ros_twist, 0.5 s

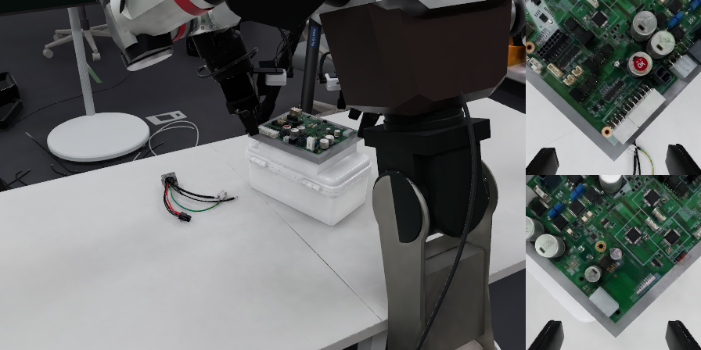R 215 -134 174, 11 26 -96, 90 -43 -2, 82. L 335 66 175, -16 -30 -94, -91 42 2, 82. Camera -630 563 691, 75 -41 -52, -48 -88 0

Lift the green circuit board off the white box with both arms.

right_twist: {linear: {x: 0.010, y: 0.014, z: -0.050}, angular: {x: 0.00, y: 0.01, z: 0.00}}
right_gripper: {position: 0.062}
left_twist: {linear: {x: -0.010, y: -0.016, z: -0.050}, angular: {x: 0.01, y: 0.00, z: -0.01}}
left_gripper: {position: 0.063}
